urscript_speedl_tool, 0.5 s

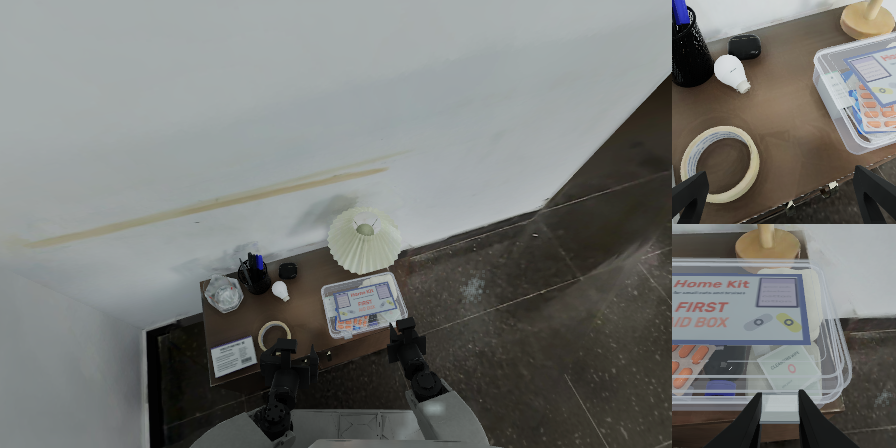R 157 949 227, -19 53 83, 98 0 22, 22. L -115 881 155, 6 60 80, 100 1 -8, 89. Base. Camera 1020, -1 86 51, 100 1 0

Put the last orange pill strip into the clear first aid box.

speedl(in_tool([-0.038, 0.001, 0.024, 0.00, 0.07, 0.00]), a=5) # right
rq_move(124) # right
speedl(in_tool([-0.006, 0.001, -0.003, 0.00, -0.01, 0.00]), a=5) # left
rq_move(0) # left
set_base([0.000, 0.000, 0.000])
